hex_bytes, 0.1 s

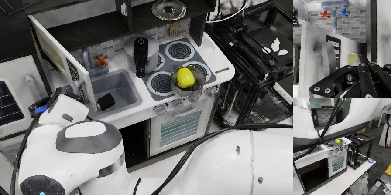R -221 617 478, -18 41 89, -98 2 -21, 0. Camera 1399, 0 80 60, 100 0 0

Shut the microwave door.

7DB76484A7DB8007EFFFF
